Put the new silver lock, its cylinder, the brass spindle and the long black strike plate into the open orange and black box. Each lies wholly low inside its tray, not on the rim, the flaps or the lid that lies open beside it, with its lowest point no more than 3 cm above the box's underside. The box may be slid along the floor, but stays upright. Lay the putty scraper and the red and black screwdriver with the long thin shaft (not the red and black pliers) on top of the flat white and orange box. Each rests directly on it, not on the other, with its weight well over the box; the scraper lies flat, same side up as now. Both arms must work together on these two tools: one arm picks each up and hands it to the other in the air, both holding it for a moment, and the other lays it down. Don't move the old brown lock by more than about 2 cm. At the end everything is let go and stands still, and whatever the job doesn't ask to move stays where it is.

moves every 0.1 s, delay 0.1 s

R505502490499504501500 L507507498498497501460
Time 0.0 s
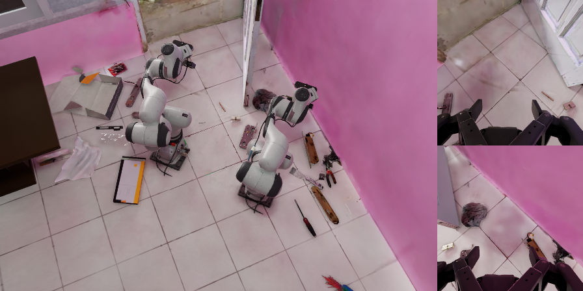C564 R619959541517590541592500461089e550908408 L456959611519589542593498462089e419907466

R511504481497509501500 L514515497497494501460
R518507468495515502500 L523524495495489502460
R523508458494519502500 L530530494494486502460
R521506460495517501500 L529526496495487501467
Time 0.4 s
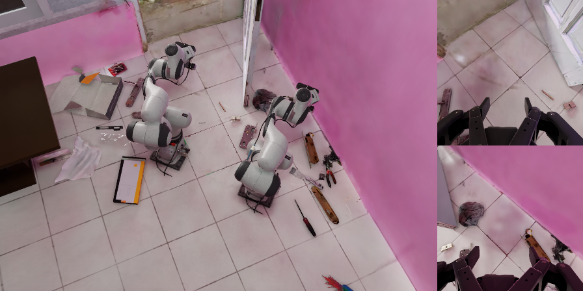C564 R620961538518591538590501457089e549908408 L458962610516590540594499466067e420907466

R521506458495518501500 L531528497495486500477
R521507456495519502500 L532529497494484499486
R519507460495518502500 L530527497495486499500
R521507458495519502500 L532529497494485499500
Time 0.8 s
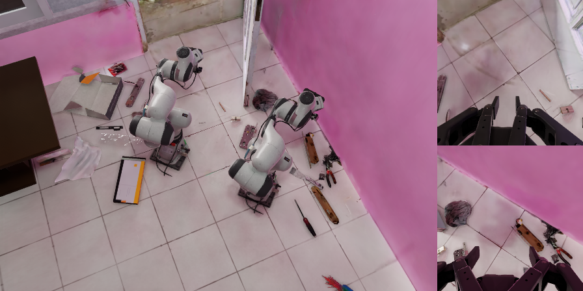C564 R627963526521593529580501440089e540910411 L467972607507593535598500480034e424902470

R522508456495519503500 L534531497494484499500
R519507460496517503500 L532527497494486499500
R520507458496518504500 L534528497494485499500
R520507457496519504500 L536528498493484499500
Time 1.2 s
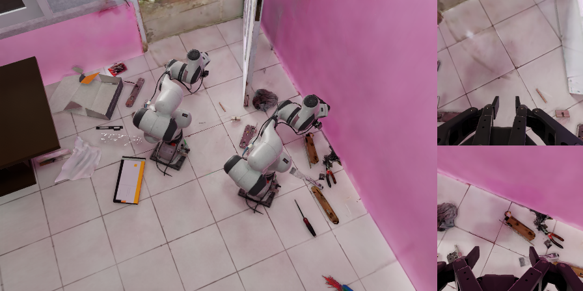C564 R633966515522595522569501427089e534911414 L474981604502595530600500493034e429897475

R518506460496518504500 L534524499494486498500
R520506459495519504500 L536526500494485498500
R521507457495520505500 L538528500493484497500
R520506461495517505500 L535525500494486498500
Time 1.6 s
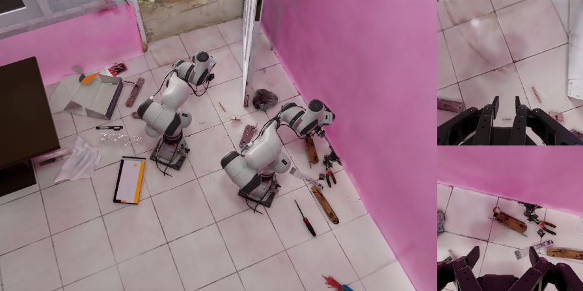C564 R638968504522596516555501417089e530910418 L482990602498597524600501506034e434892482

R520506458495518506500 L537526499493485497500
R520505455495519506500 L540528499493484497500
R518503459496518506500e501486516 L537525500494486496500
R517503457496519506500e502486517 L539528499493485496500
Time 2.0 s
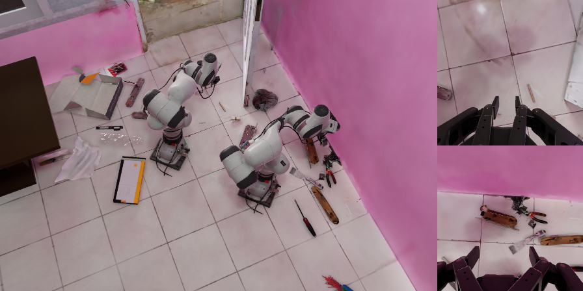C564 R642971494519598510542501409089e527909423 L489997600496598518598501518034e439888490

R515503454496520507500 L541530498493484496500
R513502458497518506500 L538527499494485496500
R511502455497518507500 L539530498493486495500
R510503452497519507500 L540532498493485495500
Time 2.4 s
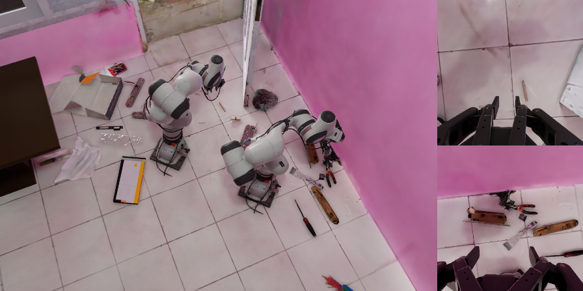C564 R645974483515599506526501403089e526906427 L497999598495599511595502531034e444884502

R508502456497518507500 L536530499494487495500
R506503454497518507500 L536534499494487495500
R505502455497518507500 L533534500495488496500
R503502456497517507500 L529533501496490496500
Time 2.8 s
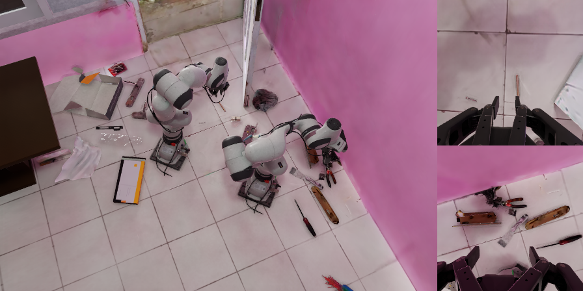C564 R647976470510599503507502400089e526903432 L505999596497600504590501544034e449882516

R503500467498513505500 L523524502497493497500
R501499471498511505500 L519521503498495497500
R500499475498510504500 L514518505500497498500
R499499475498510504500 L512516505
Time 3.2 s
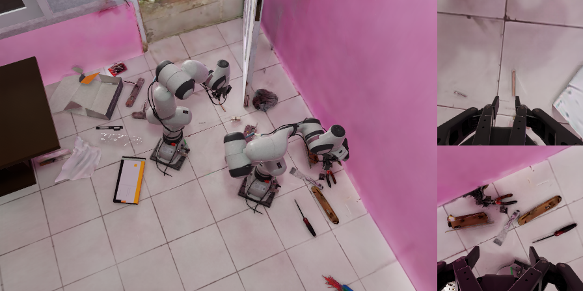C564 R647978461506600501495502400089e526901436 L510999594499600500587501549034e450881529

R500499477498509504500 L511514504
R500498479499508504500 L510512504501498499500
R500497481499507503500 L510510504
R500497482498506503500 L510509504
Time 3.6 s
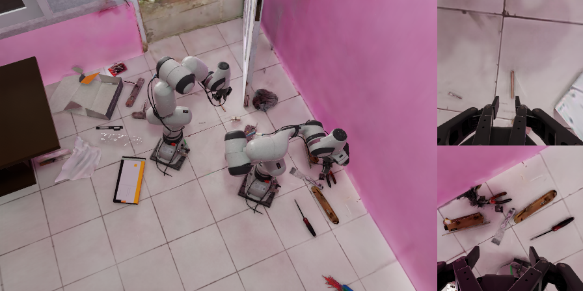C564 R647978457504600501489502401089e526901437 L510999594499600500587501550034e450882535

R499497482498506503500 L510508505
R499497482498506503500 L509508505
R499497485498505503500 L508505505
R500496487498504502500 L508503505
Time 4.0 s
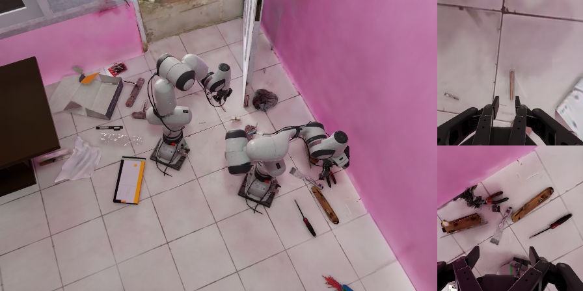C564 R646979454502600501484502401089e526900438 L511999594499600499586501550034e450883541

R500496490498503502500 L507500506
R500496491498502502500 L506498506
R500496492 L506498507
R500496492 L505497507
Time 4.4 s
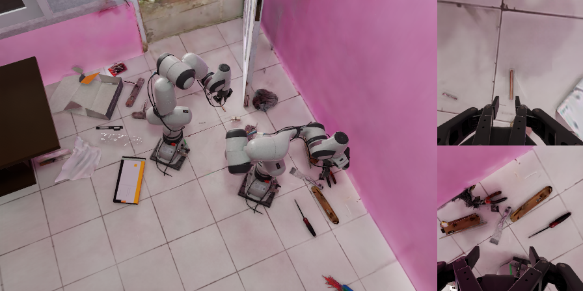C564 R646979453501600501483501402089e527900439 L512999594499600499586501551034e450883543

R501496493 L505498505
R501497495 L503499503
R501499497 L502500501
R500500499
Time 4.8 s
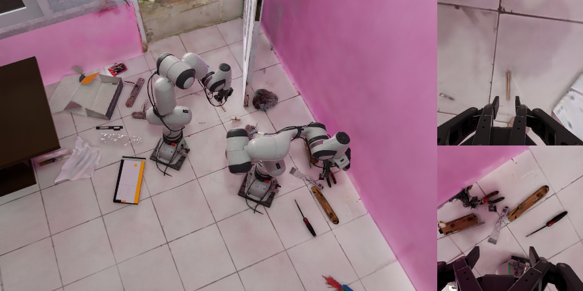C564 R646978451500600500481500402089e527899439 L513999595500600501586500551034e450883543

hold
hold
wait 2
L499503501
L499506501
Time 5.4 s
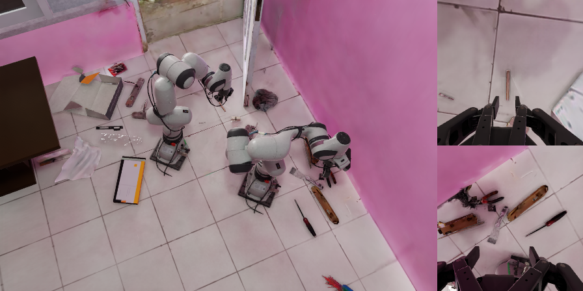C564 R646978451499600499481499402089e528899439 L513999595500600501586500551034e450884544

L499509501
L499511500
L500511500
L501511500
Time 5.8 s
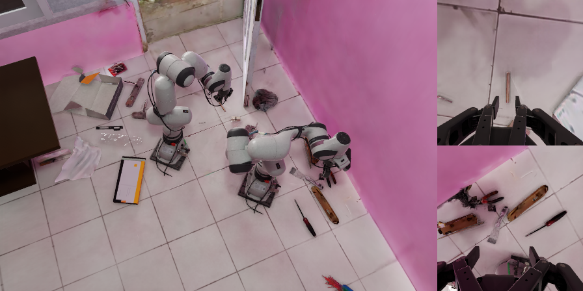C564 R646978451499600499481499402089e528899439 L512999596499600501586500551034e450884546

L502511500
L502511499
L503511499
L503509499499501500500
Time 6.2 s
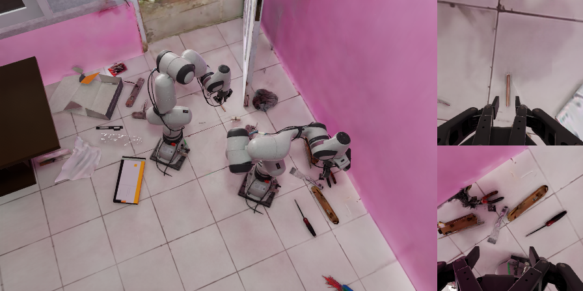C564 R646978451499600499481499402089e528899439 L512999597500600501586500551034e449886551

L503509499
L503509499
L503510500
L502511499
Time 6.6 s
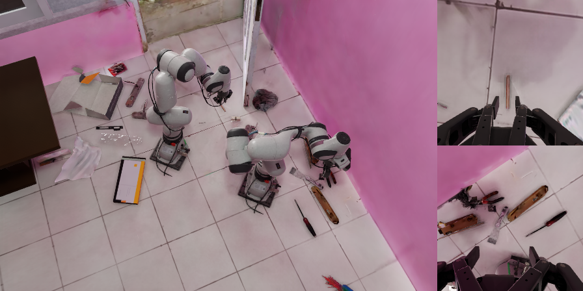C564 R646978451500600500481500402089e528899439 L512999597500600500586500551034e450887554

L502511500
L502511500
L503510500
L503510499
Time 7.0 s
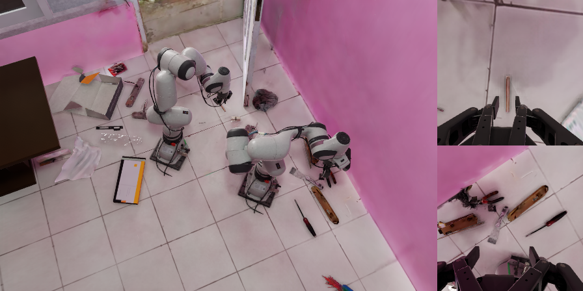C564 R646978451500600500481500402089e528899439 L512999597500600500586500551034e450888558

L503510499
L503508499
L503507499
L502507499
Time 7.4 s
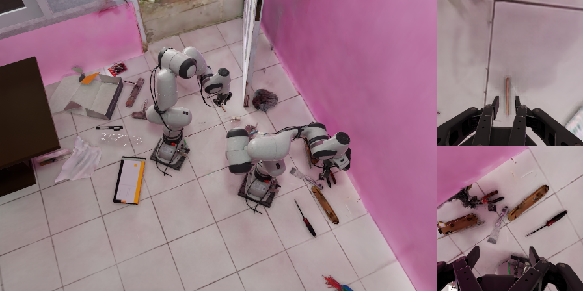C564 R646978451500600500481500402089e527899439 L512999597500600500586500551034e451890561

L502507500
L502507499
L502506499
L502506499
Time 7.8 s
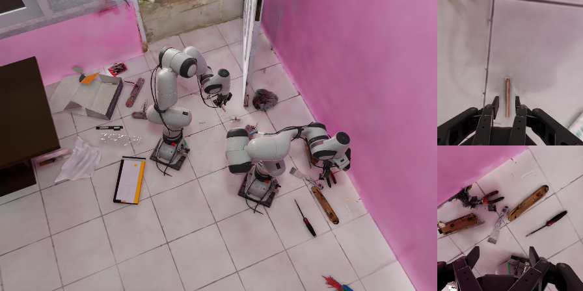C564 R646978451500600500481500402089e527899439 L512999596500600500586500551034e452891563

L502505500
L502504500
L502503500
L502503500
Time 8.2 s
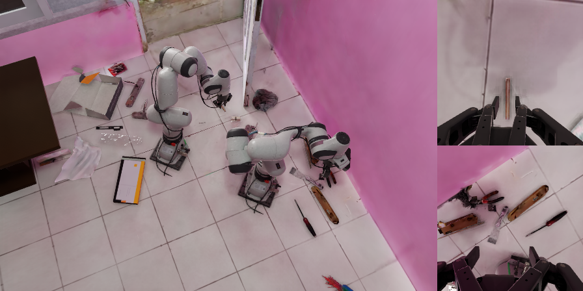C564 R646978451500600500481500402089e527899439 L512999596500600500586500551034e452892564

L502503500
L502503500
L502503500
L502503500
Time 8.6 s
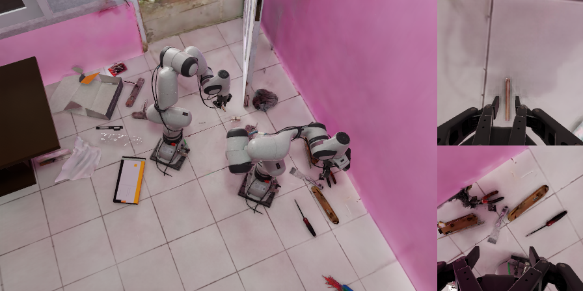C564 R646978451500600500481500402089e527899439 L512999596500600500586500551034e452892565

L502503500
L502503500
L502503500
L502503501
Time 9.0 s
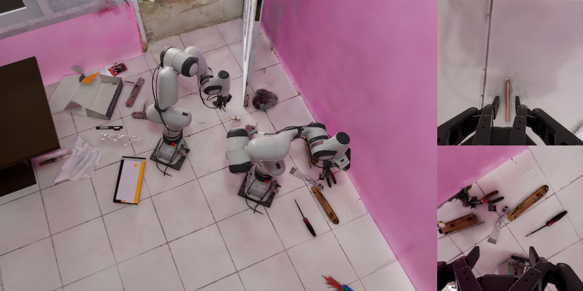C564 R646978451500600500481500402089e527899439 L511999596500600500586500551034e453893565

L502503501
L502503501
L502503500
L502504499
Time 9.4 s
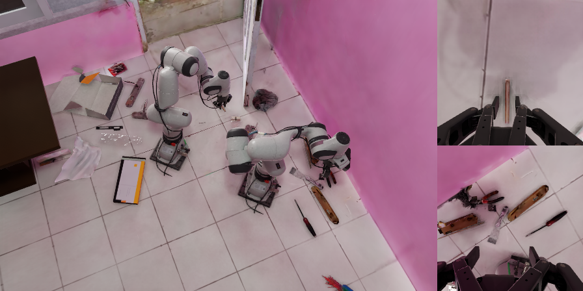C564 R646978451500600500481500402089e527899439 L512999596500600500586500551034e453893566

L501505499
L500500500
hold
hold
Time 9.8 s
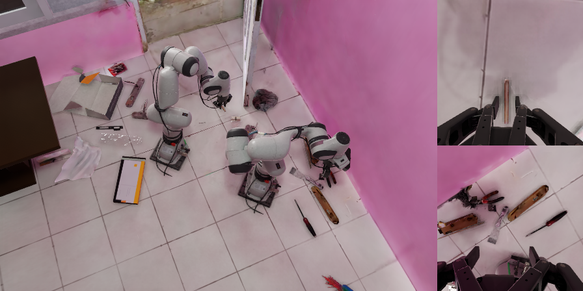C564 R646978451500600500481500402089e527899439 L512999596500600500586500550034e454893566

hold
L500499500500500500466
L500498500500500500466
L500499500500500500469
L500499499500500500479
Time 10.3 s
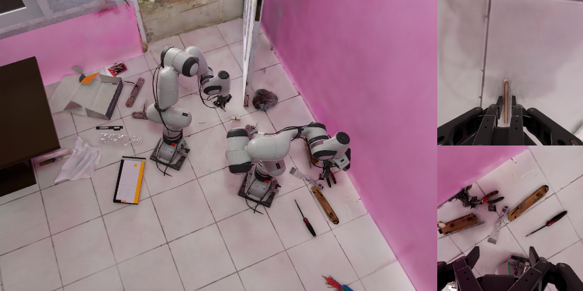C564 R646978451500600500481500402089e527899439 L512999597500600501586500550016e454893566

L500499499500500500489
L500499499500500500493
L500496499500500500493
L500493499500500500493
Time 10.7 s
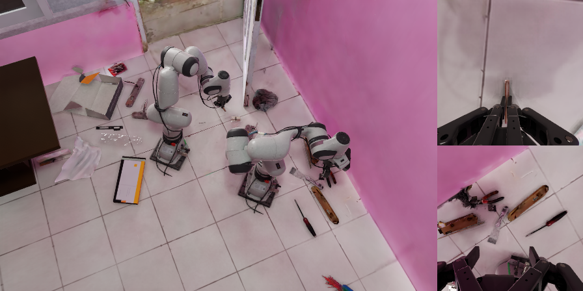C564 R646978451500600500481500402089e527899439 L512999597500600501586500551008e454893566

L500483499
L499472499
L498451499
L492434499501502502493
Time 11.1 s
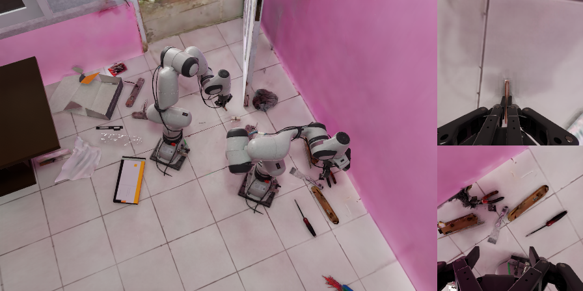C564 R646978451500600500481500402089e527899439 L515999597502600499585499552008e453892563

L478422500502504503493
L463418500504505504493
L461440499505505506493
L455451499506505506493
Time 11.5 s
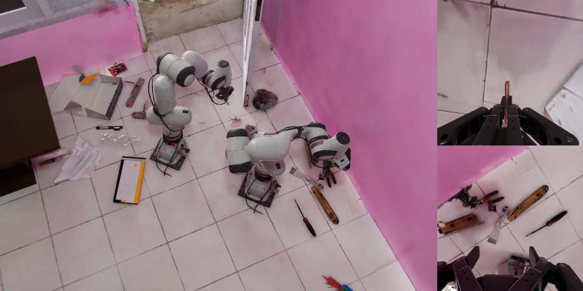C564 R646978451500600500481500402089e527899439 L515999598505600496586497552008e450884544

L453459499505506505493
L457467498503505503493
L461471498502505502493
L472480496501503502493
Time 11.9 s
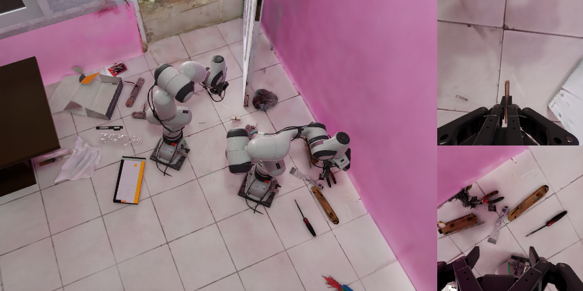C564 R646978451500600500481500402089e527899439 L507999599503600500587497549008e450881523

L481488494501503502493
L488495493500502502493
L491498492
L491500493
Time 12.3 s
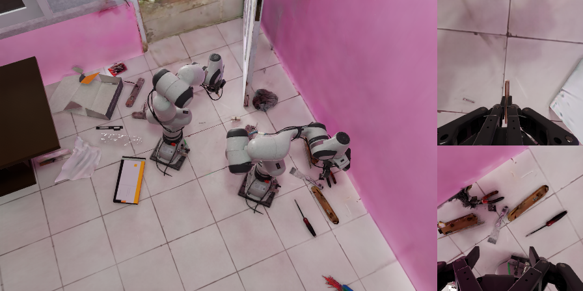C564 R646978451500600500481500402089e527899439 L502999600503600502588496547008e448882515

L491500494
L492499495
L495498497
L497498499
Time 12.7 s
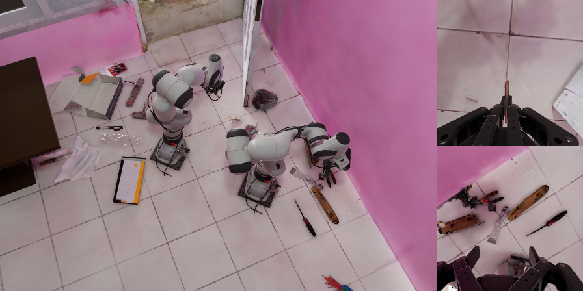C564 R646978451500600500481500402089e527899439 L500999598502600501589498546008e448882514

hold
hold
hold
hold
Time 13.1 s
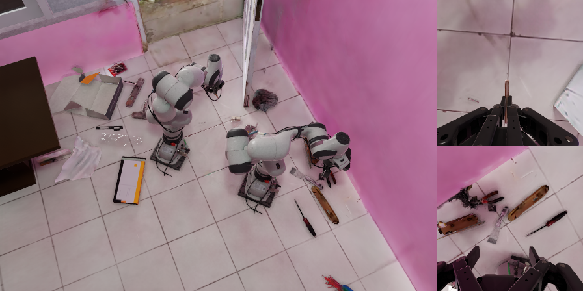C564 R646978451500600500481500402089e527899439 L499999598502600501589498546008e448882513

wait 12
L500499502e500500501
L498498506500501500493e500500503
L495497511500502499493e500499506
L490495518499504498493e499499510
L485493524498505498493e498498514
L479491530498506497493e496497518
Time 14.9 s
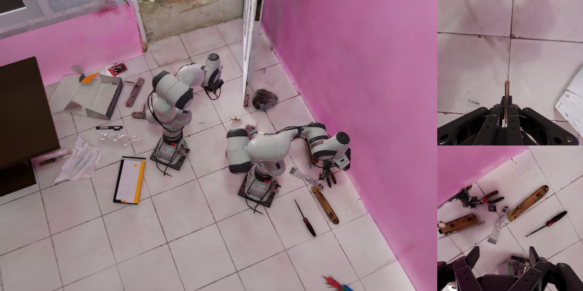C564 R646978451500600500481500402089e527899439 L498999601502600501590497544008e448882514

L472490534497507497493e495497522
L465489538497509496493e493497525
L457488541496510496493e492497527
L449488544497511496493e490497530
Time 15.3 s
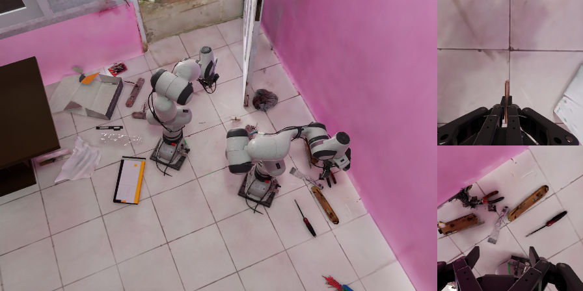C564 R646978451500600500481500402089e527899439 L490999611507600500592494539008e447881518

L441489545497511496493e488498531
L432490545498512497493e485498532
L424491542498513497493e483499533
L415492539498514497493e481500532
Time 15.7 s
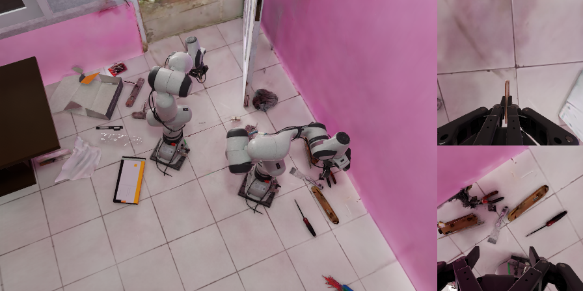C564 R646978451500600500481500402089e527899439 L473999624512599498595489530008e444881525

L407492534499514496493e479501531
L399494528499514496493e477501530
L393495521500513497493e475502528
L388497512500513498493e473503526
